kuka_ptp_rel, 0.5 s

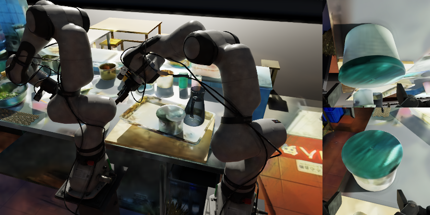R joints 38 30 21 -104 53 151 -94, 357 354 184, -19 66 -73, 97 24 -3, 89. L joints 19 14 46 -128 -40 94 -15, 288 582 181, 26 -69 -67, 96 25 12, 89. Camera -651 -212 865, 80 25 -54, 29 -96 0

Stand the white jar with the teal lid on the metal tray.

R: PTP_REL {A1 0.92, A2 3.67, A3 0.16, A4 4.21, A5 -1.80, A6 -0.71, A7 -1.56}
L: PTP_REL {A1 -0.11, A2 1.14, A3 0.12, A4 -1.03, A5 -1.79, A6 1.25, A7 -1.32}
